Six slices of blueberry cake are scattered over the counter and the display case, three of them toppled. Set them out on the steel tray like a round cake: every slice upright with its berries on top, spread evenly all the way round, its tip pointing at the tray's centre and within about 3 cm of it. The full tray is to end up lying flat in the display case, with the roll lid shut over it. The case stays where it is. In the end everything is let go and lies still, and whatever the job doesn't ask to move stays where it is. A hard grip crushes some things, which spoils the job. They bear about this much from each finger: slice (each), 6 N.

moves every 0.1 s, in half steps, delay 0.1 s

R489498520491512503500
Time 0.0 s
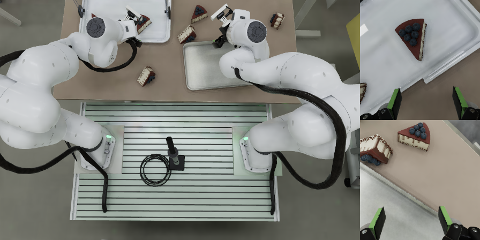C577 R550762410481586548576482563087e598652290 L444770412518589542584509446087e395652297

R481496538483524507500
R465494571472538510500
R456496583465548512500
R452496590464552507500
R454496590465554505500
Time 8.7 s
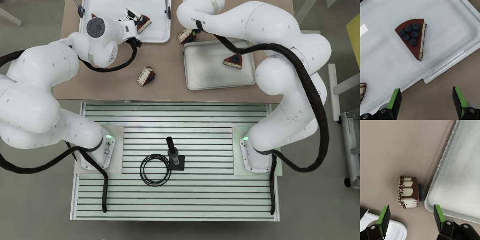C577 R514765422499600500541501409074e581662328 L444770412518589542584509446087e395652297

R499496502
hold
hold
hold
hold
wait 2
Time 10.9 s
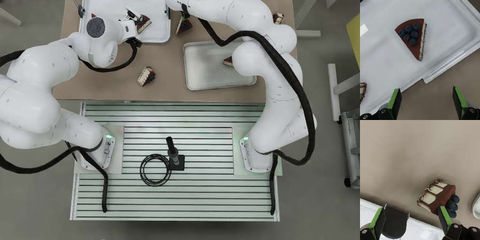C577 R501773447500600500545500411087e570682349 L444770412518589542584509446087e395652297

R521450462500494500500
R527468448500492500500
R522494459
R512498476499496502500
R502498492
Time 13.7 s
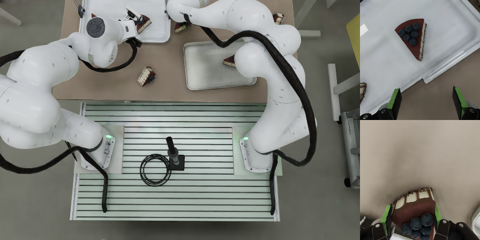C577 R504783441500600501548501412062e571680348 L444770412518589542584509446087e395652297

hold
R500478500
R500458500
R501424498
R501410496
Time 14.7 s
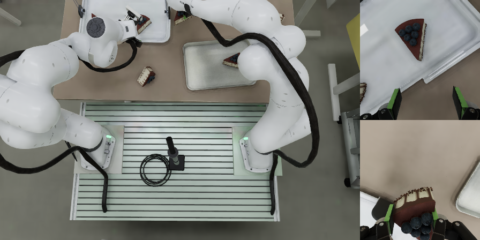C577 R505764441500600501548501412058e573675343 L444770412518589542584509446087e395652297

hold
R522494484497496501500
R546488469497494501500
R580482446500490500500
R596482432502488501500
R602490424502488501500
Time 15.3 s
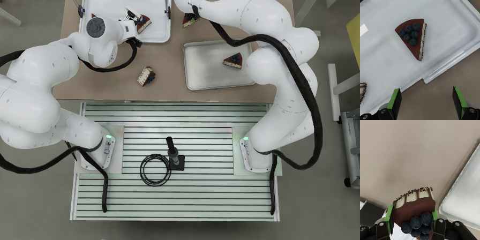C577 R516762433500600500553499415058e579667335 L444770412518589542584509446087e395652297

R601492428501486503500
R599498429501486503500
R600500431501486503500
R601504430502486501500
R601508430500486500500
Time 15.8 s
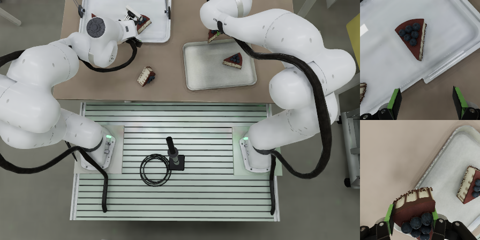C577 R544761414500600500563500423058e590655313 L444770412518589542584509446087e395652297

R572546447500490500500
R546582469501494503500
R514596490
R504580501
R496544505
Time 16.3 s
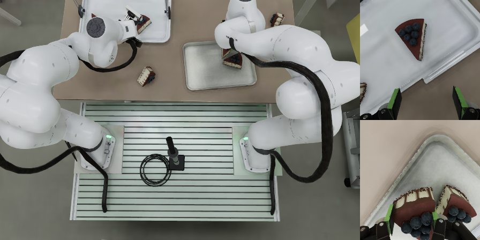C577 R558777404499600500568500427058e593653306 L444770412518589542584509446087e395652297

R499528502
R500510500
hold
hold
hold
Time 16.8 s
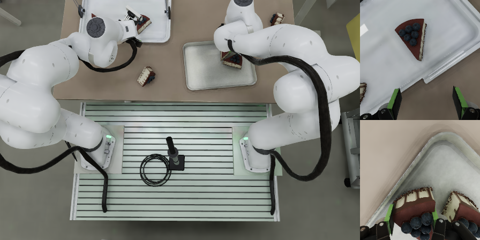C577 R558782405499600500568501427058e592654310 L444770412518589542584509446087e395652297

R500498500501500498516
R500498500500500500516
R500470500500500500513
R500440500500500500505
R518408508500496500500
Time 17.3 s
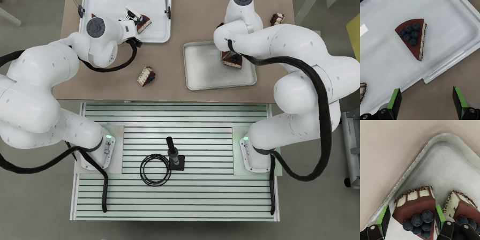C577 R558779405500600501568501427074e592653309 L444770412518589542584509446087e395652297

R538400519498494499500
R577436542497488501500
R597474557497482501500
R609500565500482500500
R605496565500482500500
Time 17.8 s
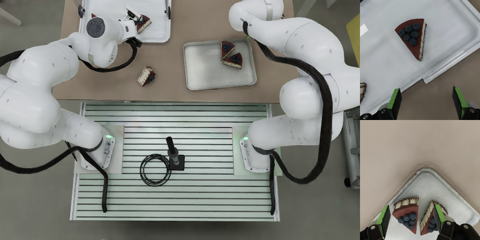C577 R576762415499600500576501434074e596653305 L444770412518589542584509446087e395652297

R602492562500482500500
R606498562498482499500
R604504563498482499500
R602506562498482499500
R602508562499482502500
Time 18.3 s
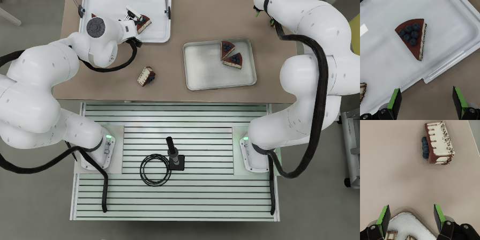C577 R604762431500600500585500448074e599656319 L444770412518589542584509446087e395652297

R598510561499482502500
R570508544499488502500
R541504528500492500500
R511498510
R503498503
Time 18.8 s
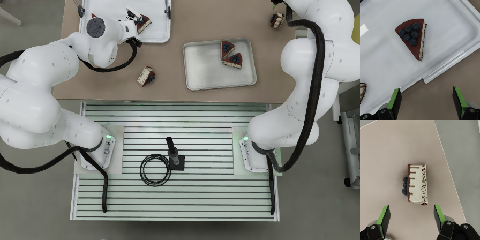C577 R623765443500600501591501458074e603661331 L444770412518589542584509446087e395652297

hold
hold
R500516500498500499513
R500532500498502499513
R501554503500504500511
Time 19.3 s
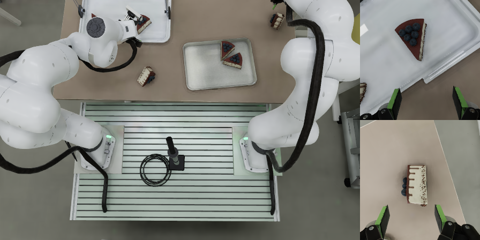C577 R623766443500600500591500458081e603662332 L444770412518589542584509446087e395652297

R501564504
R497568503
R494568506502502501500
R469538517
R450512526
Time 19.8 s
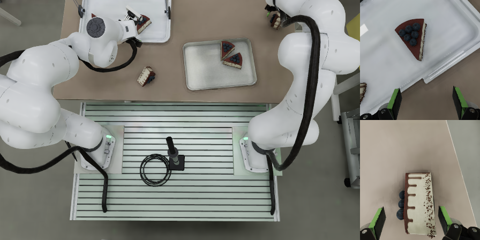C577 R623783444500600500590500457087e603665337 L444770412518589542584509446087e395652297

R478472510
R525456487
R564460470
R557476468
R552486470
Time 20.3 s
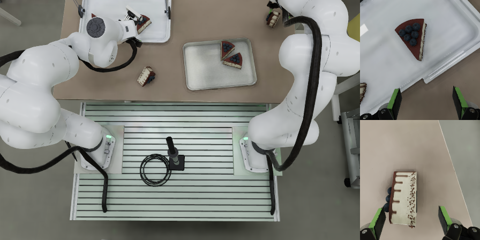C577 R625777443500600500590500456087e603664335 L444770412518589542584509446087e395652297

R555476474
R558474470
R557486468
R559502468
R560506471
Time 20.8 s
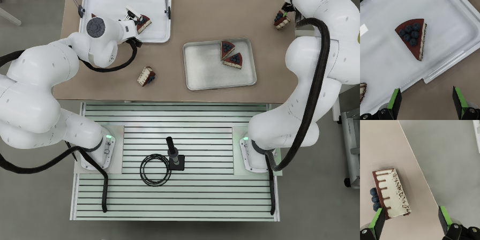C577 R641773435500600500590500456087e606661330 L444770412518589542584509446087e395652297

R528480484
R496454499499498502500
R457452516499494502500
R451468522500494500500
R460490519
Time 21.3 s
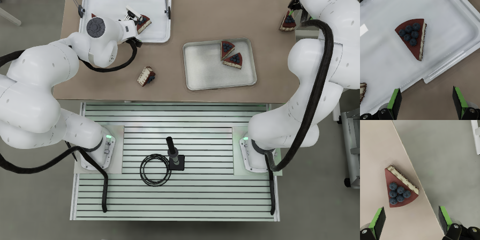C577 R642765434499600500591501459087e606660327 L444770412518589542584509446087e395652297

R475492511500498500500
R494494504
hold
hold
hold
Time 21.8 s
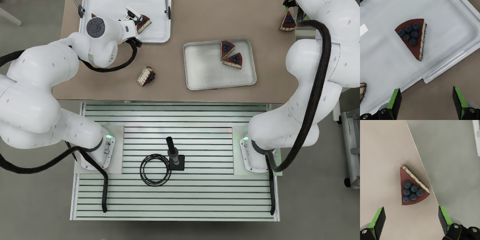C577 R638764437499600500592501460087e605660328 L444770412518589542584509446087e395652297

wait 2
R503516499
R507534498
R509556499
R507562498
R503560499
R502554501
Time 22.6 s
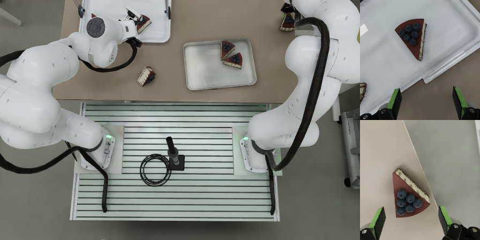C577 R639776436499600500592501460087e606662332 L444770412518589542584509446087e395652297

R499536502
R500522500
R500506500
hold
hold
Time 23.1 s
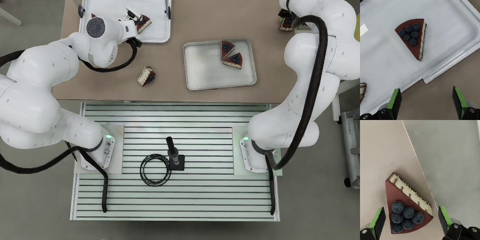C577 R639783436499600500592501460087e606663335 L444770412518589542584509446087e395652297

hold
R500500500500500500470
R500500500500500500470
R500500500500500500473
R500500500500500500483
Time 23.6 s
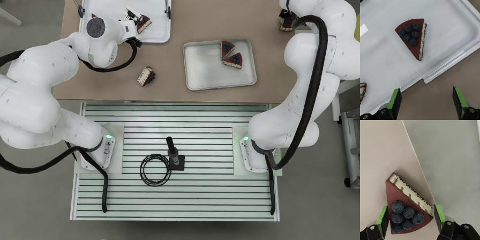C577 R639783436499600500592501460070e606663335 L444770412518589542584509446087e395652297

R500500500500500500492
hold
R500478500
R500458500
R499424497
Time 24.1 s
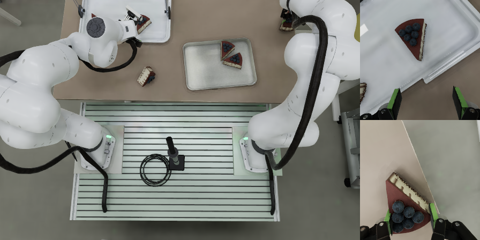C577 R639781436499600501592501460058e606663334 L444770412518589542584509446087e395652297

R501408496
R501428496
R501458498
R503490499
R502496501
